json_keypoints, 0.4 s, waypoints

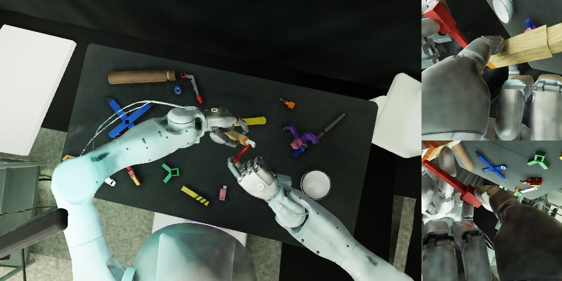R 372 -64 253, 52 52 -68, -46 -50 -73, 11, tips -44 -87 194, -43 -104 195, -27 -79 96, -7 -82 91, 12 -87 82. L 443 -76 213, -46 -62 -64, 89 -37 -28, 15, tips -46 83 191, -49 111 194, -26 78 96, -7 82 92, 11 86 82. Camera 381 10 1287, 4 1 -100, 16 -99 0
{"right": {"points": [309.7, -126.2, 334.5, 379.1, -56.6, 263.9, 364.8, -72.1, 241.3], "thumb": [-44.0, -87.0, 193.9], "index": [-42.9, -104.2, 195.1], "middle": [-27.1, -78.7, 96.0], "ring": [-6.6, -81.6, 91.4], "little": [12.3, -87.0, 82.0]}, "left": {"points": [497.6, -1.3, 289.7, 458.7, -82.3, 208.3, 427.2, -69.4, 218.1], "thumb": [-45.9, 83.5, 191.5], "index": [-49.3, 111.4, 194.0], "middle": [-26.3, 78.3, 96.5], "ring": [-7.0, 81.6, 91.7], "little": [11.3, 86.2, 82.2]}}

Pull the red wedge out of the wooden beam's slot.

{"right": {"points": [322.3, -141.0, 301.3, 348.9, -70.1, 207.7, 334.0, -79.8, 198.3], "thumb": [-44.0, -86.8, 193.9], "index": [-42.9, -104.1, 195.1]}, "left": {"points": [497.5, -1.2, 289.7, 451.8, -79.5, 210.4, 434.0, -72.1, 215.9], "thumb": [-46.0, 83.4, 191.5], "index": [-49.0, 110.6, 193.7]}}
